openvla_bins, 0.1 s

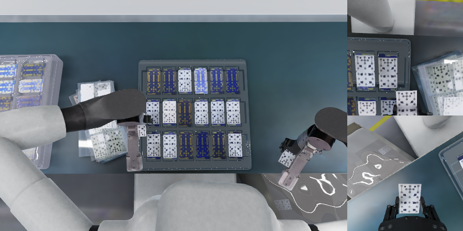R 371 119 1051, 0 33 95, -84 -51 18, 43. L -114 26 1093, 0 18 98, -100 7 -2, 43. Camera 1137, 0 -18 -98

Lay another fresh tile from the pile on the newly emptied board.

134 135 127 126 129 132 131 133 126 129 128 128 130 130
